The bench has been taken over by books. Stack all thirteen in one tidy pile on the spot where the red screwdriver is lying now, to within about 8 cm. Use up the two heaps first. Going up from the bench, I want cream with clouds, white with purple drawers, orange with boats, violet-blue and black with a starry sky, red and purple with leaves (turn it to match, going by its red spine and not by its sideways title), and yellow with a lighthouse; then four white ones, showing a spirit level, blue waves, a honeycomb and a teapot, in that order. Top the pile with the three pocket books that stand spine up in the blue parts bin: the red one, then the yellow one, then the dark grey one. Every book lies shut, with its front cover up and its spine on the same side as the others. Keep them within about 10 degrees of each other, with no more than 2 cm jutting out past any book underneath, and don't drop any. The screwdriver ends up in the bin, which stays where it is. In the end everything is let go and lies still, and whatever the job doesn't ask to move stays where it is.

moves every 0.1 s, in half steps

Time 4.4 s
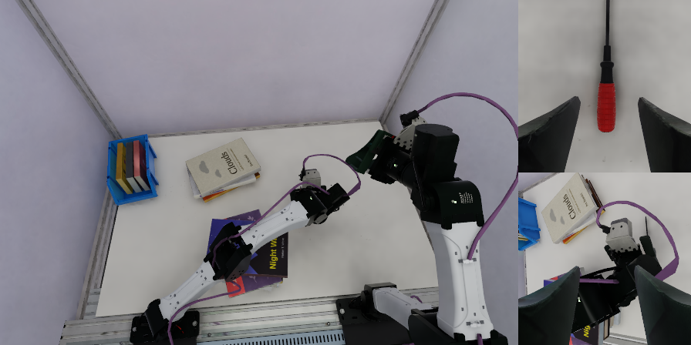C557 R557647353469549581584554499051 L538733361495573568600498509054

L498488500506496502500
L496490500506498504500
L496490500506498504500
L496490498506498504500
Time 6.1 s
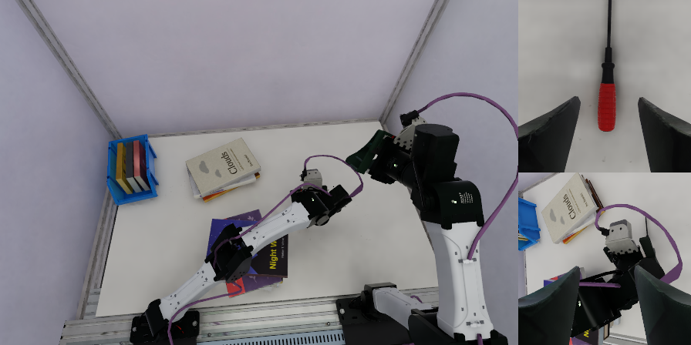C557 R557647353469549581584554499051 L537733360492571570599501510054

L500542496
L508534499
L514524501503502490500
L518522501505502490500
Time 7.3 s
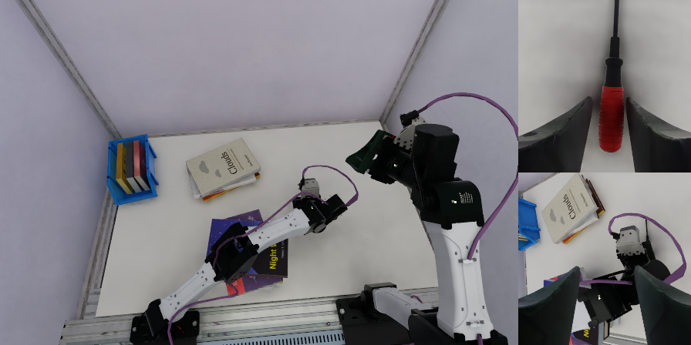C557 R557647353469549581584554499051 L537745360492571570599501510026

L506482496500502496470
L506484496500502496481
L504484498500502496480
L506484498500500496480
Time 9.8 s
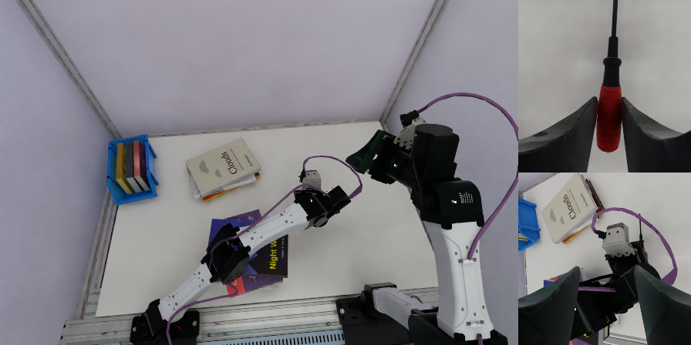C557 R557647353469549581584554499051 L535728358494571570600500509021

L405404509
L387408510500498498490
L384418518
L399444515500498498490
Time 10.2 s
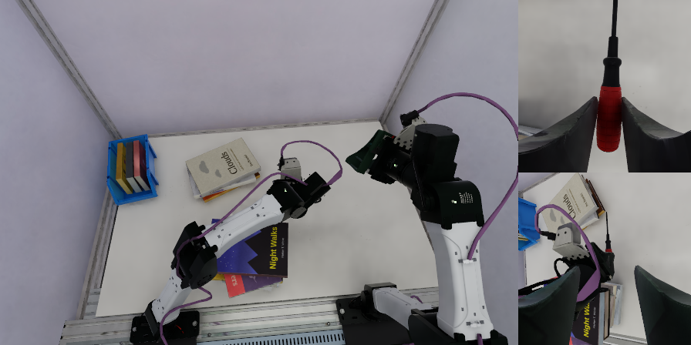C557 R557647353469549581584554499051 L517710358493570571599499511021

L417466510
L431480505
L460500505
L458498505498502500490
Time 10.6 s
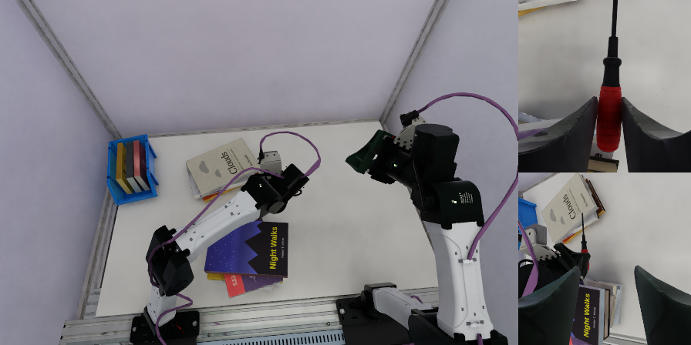C557 R557647353469549581584554499051 L505703358493570571599499512021

L450494504
L428492503498498502490
L447490508
L447486508
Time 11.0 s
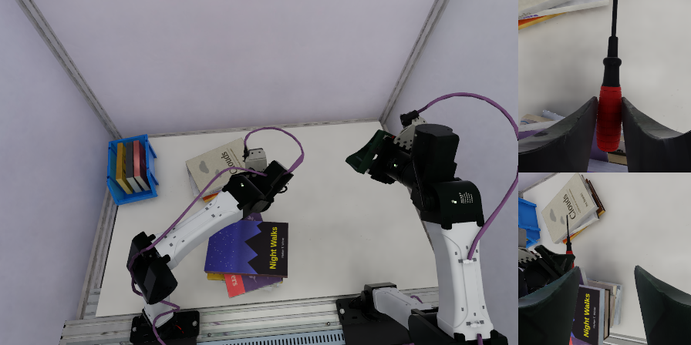C557 R557647353469549581584554499051 L495698357492569572599498514021

L444498500498500500490
L426504495
L448504502
L445500506500498500490
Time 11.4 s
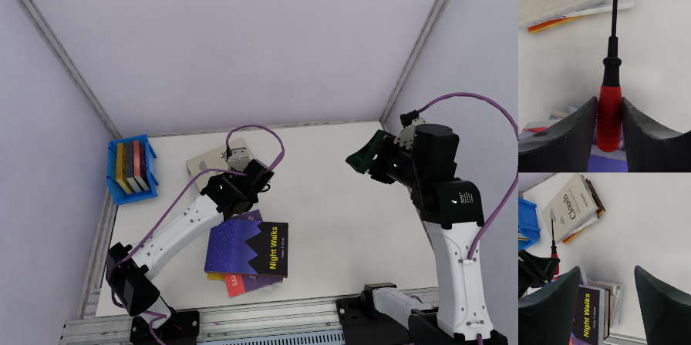C557 R557647353469549581584554499051 L484694355490569572599498515021

L446506502
L430516495496500504490
L450514500
L448510504
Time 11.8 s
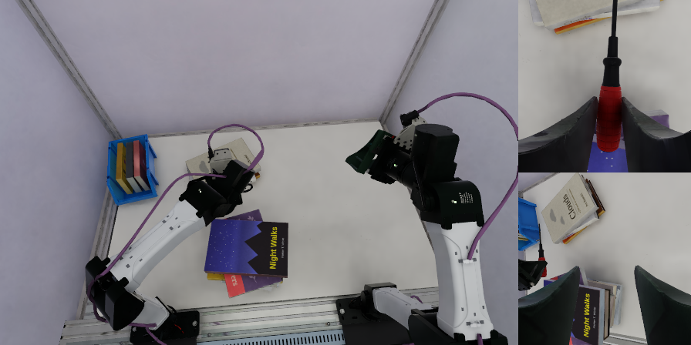C557 R557647353469549581584554499051 L472692353488569572599499517021

L446516500498500500490
L430526493
L450520500
L450518502500500500490
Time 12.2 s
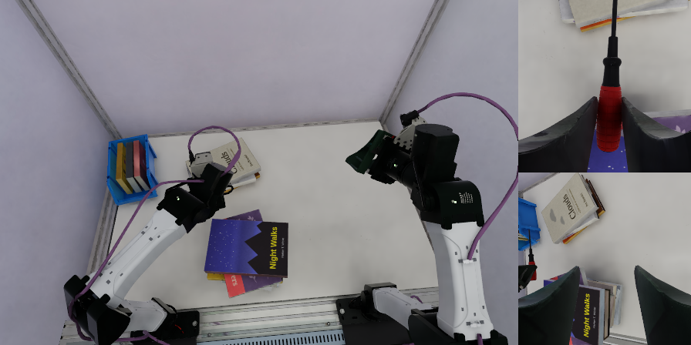C557 R557647353469549581584554499051 L461692350486569571598500520021

L452524502
L436536495496502502490
L452528502
L454524505498502500490
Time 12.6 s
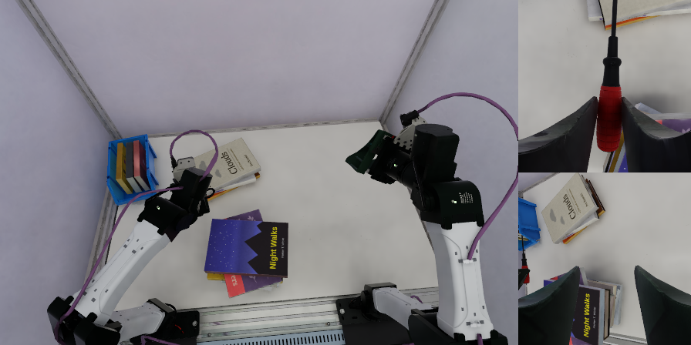C557 R557647353469549581584554499051 L450693346484569571598500522021

L454530505
L438544497496502500490
L452534502
L458532505
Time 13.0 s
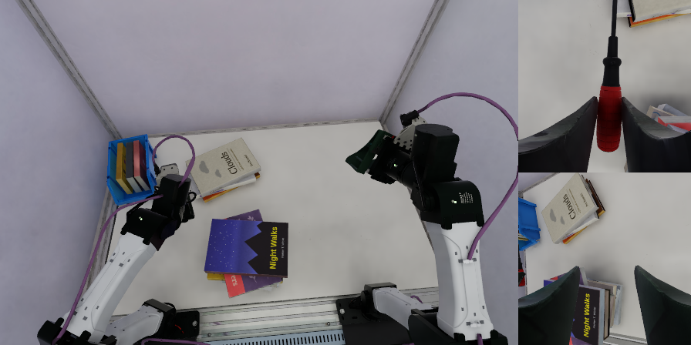C557 R557647353469549581584554499051 L439696343482569570597501524021

L455536507500506500490
L440548502498506500490
L453536507
L459534509500508498490
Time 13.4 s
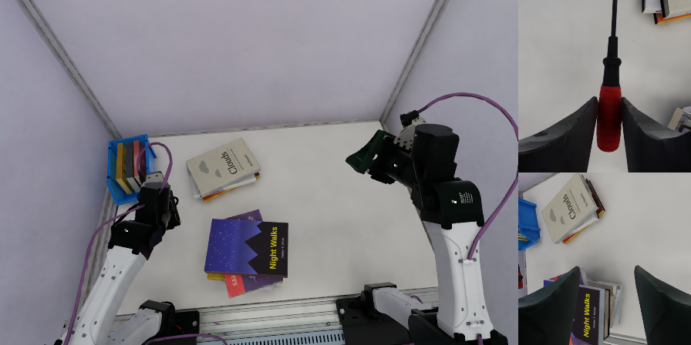C557 R557647353469549581584554499051 L428700340479570569596502527021

L457538511500510498490
L444550504498508498490
L455540507500506500490
L461536509502510498490
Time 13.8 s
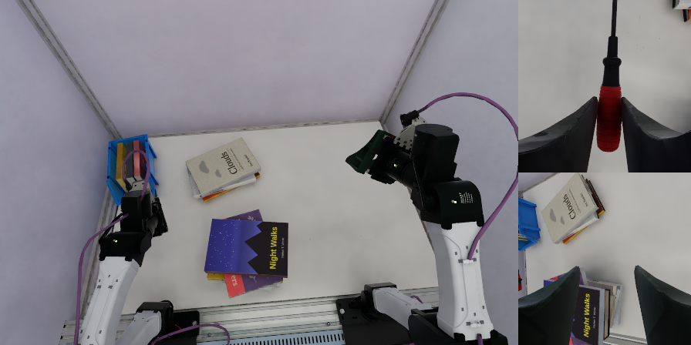C557 R557647353469549581584554499051 L419705336478570567596503529021

L459540511502512498490
L441550508502510498490
L455540511502510498490
L461540513502514498490
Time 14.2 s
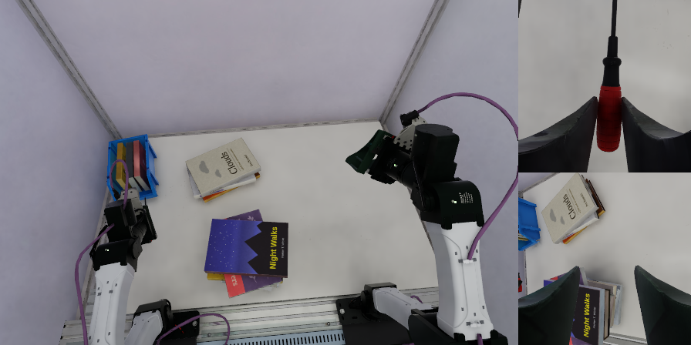C557 R557647353469549581584554499051 L409710333476571566595504530021

L459540515504516498490
L443552510504514498490
L453542511504510498490
L457542513504514498490
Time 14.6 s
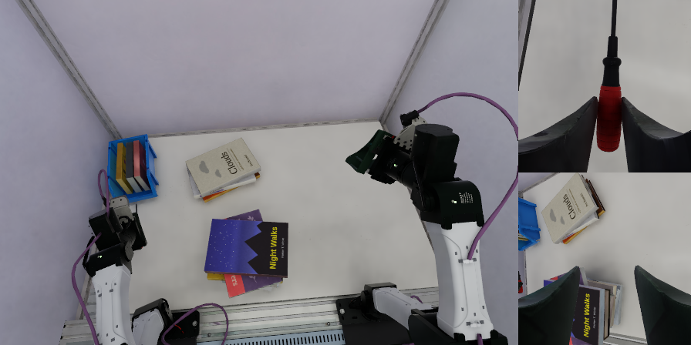C557 R557647353469549581584554499051 L401716330475572565595504531021

L457544515506516498490
L443560510504514496490
L453552509502512496490
L457550513504516496490
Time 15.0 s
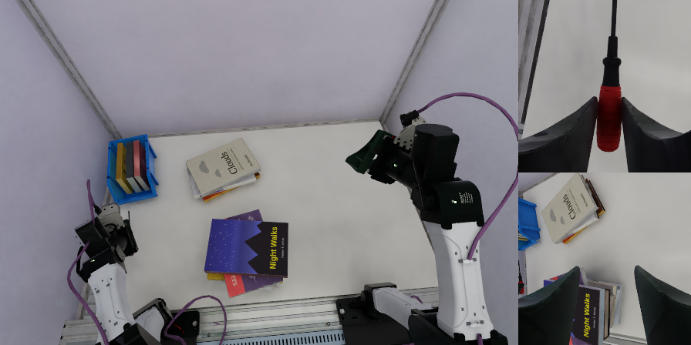C557 R557647353469549581584554499051 L392723327476573564595504532021

L455550515508516499490
L445562510508514497490
L443574506506512496490
L451572510508514499490
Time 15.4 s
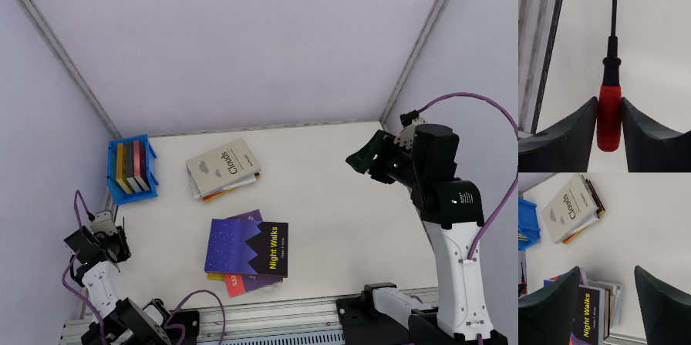C557 R557647353469549581584554499051 L384731325477574563595503531021

L471562518510514501490
L486552523510514501490
L496544526512512501490
L496544524510510499490
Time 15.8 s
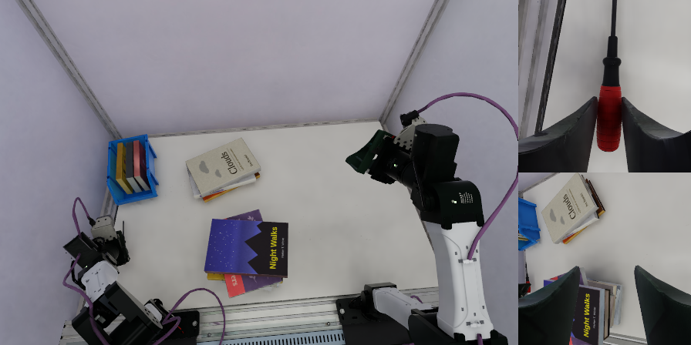C557 R557647353469549581584554499051 L381739325477573564595504529021

L501536520510510499490
L501524518508508497490
L501514518508508497520
L503512516508508497521
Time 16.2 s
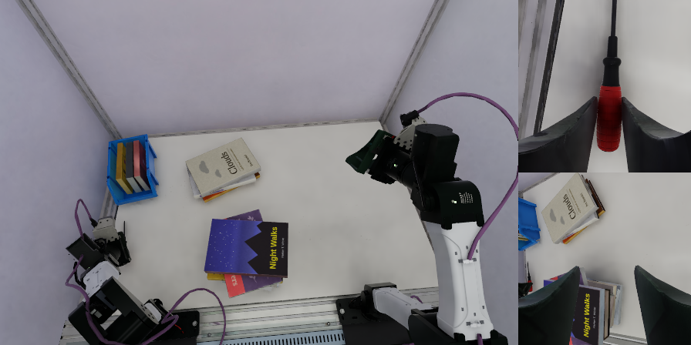C557 R557647353469549581584554499051 L380741326477572565596505529030

L505514514506508494519
L507516513504508494500
L507516509502506494500
L508510505502504496500
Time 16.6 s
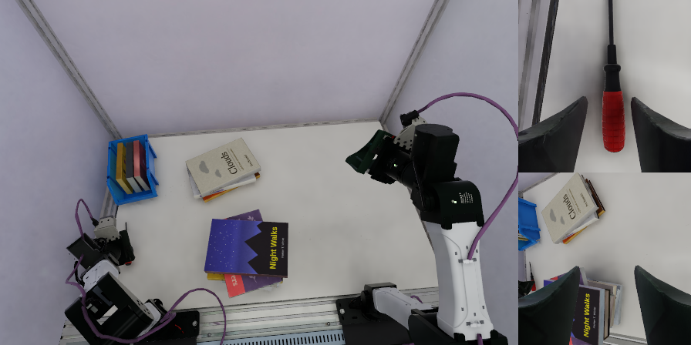C557 R557647353469549581584554499051 L381742327480571567596502526040

L504504502
hold
hold
L500482498
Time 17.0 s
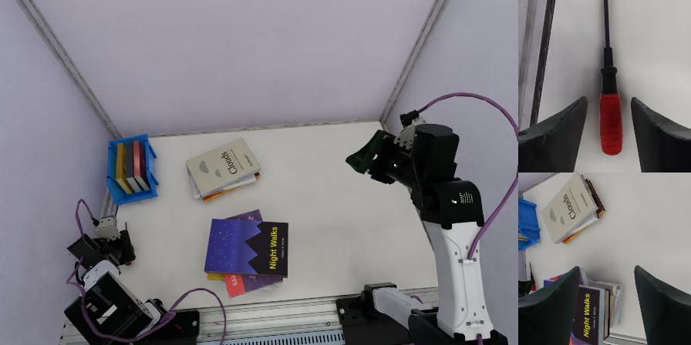C557 R557647353469549581584554499051 L381742328481570568597502525040

L500462496
L500442496
L498422500
L494434502
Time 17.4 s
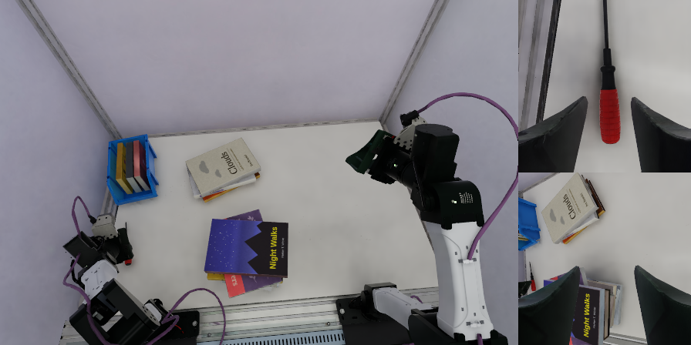C557 R557647353469549581584554499051 L381736328480570569597503525040

L500462498
L505486492496500496500
L504492494496500496500
L500488498
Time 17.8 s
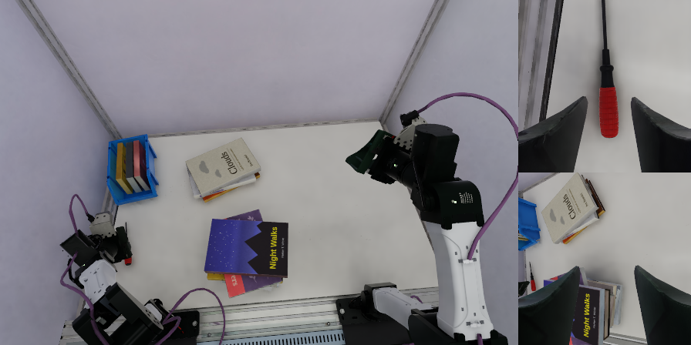C557 R557647353469549581584554499051 L382734328482571568597501525040

L496486500
L494486500
L494486502
L496492502
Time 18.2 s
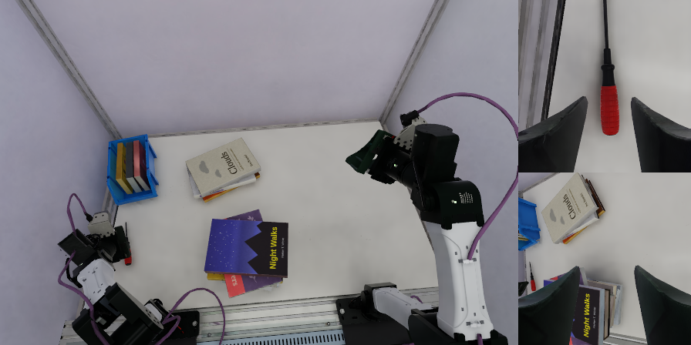C557 R557647353469549581584554499051 L382733327482571568597501525040

L500496500
L500496502
L498496502
hold
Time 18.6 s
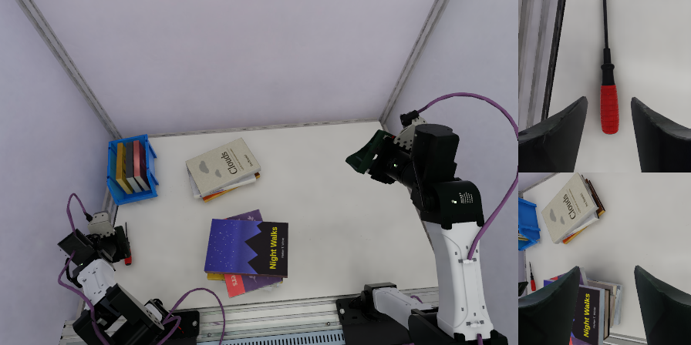C557 R557647353469549581584554499051 L382733327482571568597501525040

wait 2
R487516517500496506500 L518490521508506497492
R471534534497492512500 L539480539519512491492
R460548551497488518500 L558478558525518488485
R453544565500486522500 L569478571531520484490
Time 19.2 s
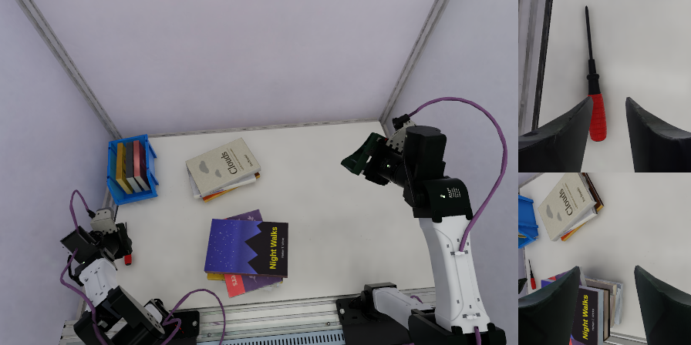C557 R556655356467553578583556498051 L386730332487567573598497519027

R449536568502484524500 L571488571529518482493
R445532572504482524500 L573496568528516480491
R442530574504480526500 L578504564524516478491
R443528572506480527500 L576506562522516478494
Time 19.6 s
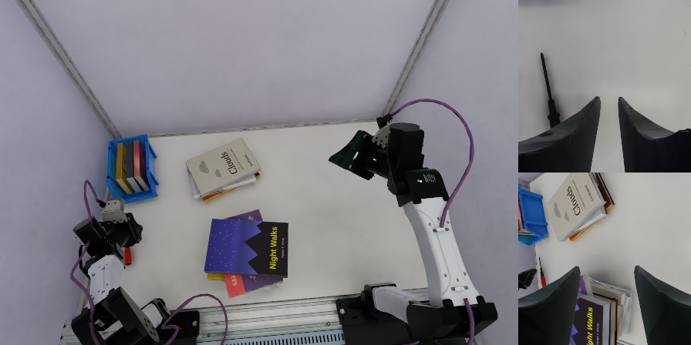C557 R551665366458552574577564500051 L396727343500556583599489507016

R441530570504480526500 L575506566522516476494
R443532570504478526500 L571502567522514476494
R443528568504478526500 L569502567522514476500
R441532568502476528500 L567500569522514476500
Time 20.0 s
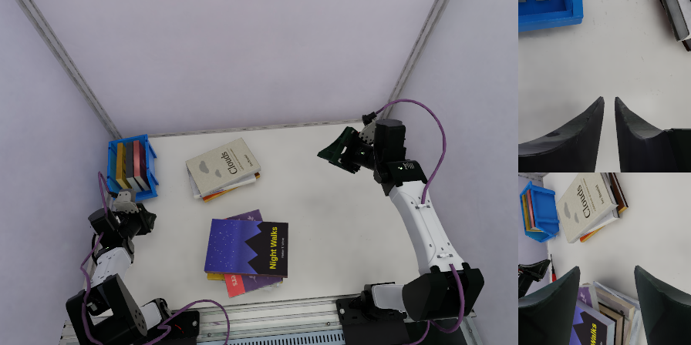C557 R545674377447549570570571503051 L406726354513548587598479497009

R443534568500476528500 L563498571522516476500
R443532564500476528500 L561498573520516477500
R445534564500476528500 L554492578522518478500
R445534562500476528500 L550482590524518478500
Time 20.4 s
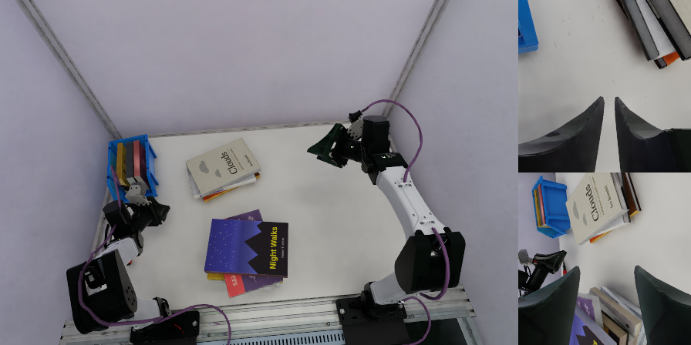C557 R539683387437545563561579505051 L415729363526541587594468487009

R447530560500476526500 L543474593526518478500
R447530560500476526500 L541476591526520478491
R445522564502476526500 L542482587524520476491
R445510564506476527500 L538486581522520478500
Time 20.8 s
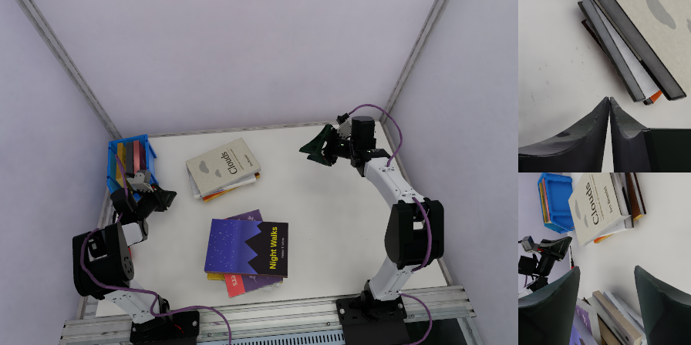C557 R534695396428542555553585503051 L420728377538530588588460475000

R445508564506476527500 L537492567518520477500
R443512562506476529500 L534494553516520479500
R443514560504476526500 L533496543513518481500
R444520558504476526500 L534498531511514485500
